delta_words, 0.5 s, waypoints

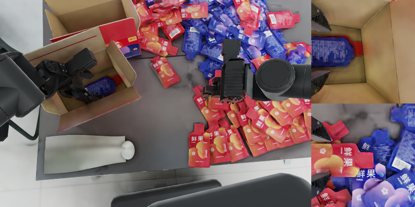R 213 804 282, 5 98 17, 99 -3 -10, 62. L -199 794 309, 38 90 23, 44 4 -90, 78. Camera 833, 0 95 30, 100 0 0

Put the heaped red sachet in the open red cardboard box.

R left 28 up 72 away 6 tipaway 5 ccw 29 tipleft 5 close 10 L right 9 up 71 near 8 tipaway 1 open 1
